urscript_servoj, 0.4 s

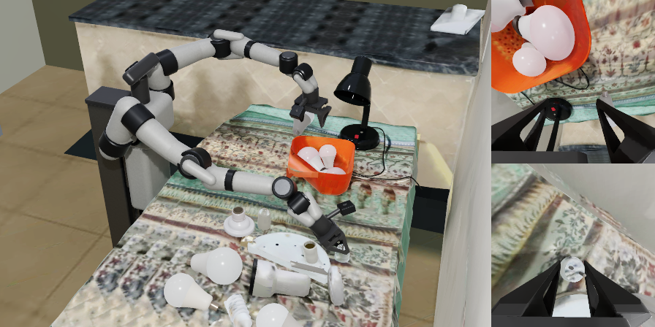R joints -58 2 -3 -39 -21 38 -40, 735 -207 37, 66 16 -74, 50 -82 27, 38. L joints -91 52 -70 -80 0 3 -86, 510 267 158, 9 9 -99, -96 28 -6, 80. Camera 888 -1449 1169, -28 77 -56, 94 34 0
servoj([-1.0191, 0.0374, -0.0521, -0.6765, -0.3698, 0.6568, -0.6975]) # right
rq_move(146) # right
servoj([-1.5911, 0.9038, -1.2269, -1.3958, 0.0039, 0.0587, -1.4990]) # left
rq_move(28) # left

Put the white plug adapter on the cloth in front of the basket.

servoj([-1.1126, 0.1455, -0.3111, -0.7081, -0.0494, 0.7299, -0.6531]) # right
rq_move(255) # right
servoj([-1.5697, 0.5598, -1.1268, -1.1376, -0.1937, 0.0217, -1.5577]) # left
rq_move(48) # left
